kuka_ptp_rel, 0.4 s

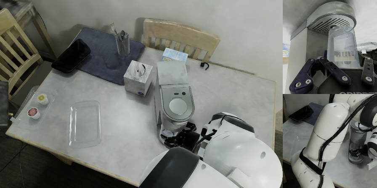R joints -34 24 10 -135 75 122 -153, 497 -20 101, 36 76 -54, -89 45 3, 73. Camera 157 -8 946, 49 15 -86, 29 -96 0

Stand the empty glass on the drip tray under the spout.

PTP_REL {A1 -0.15, A2 0.13, A3 0.29, A4 -0.01, A5 0.30, A6 0.12, A7 -0.07}
GRIP(32.8)
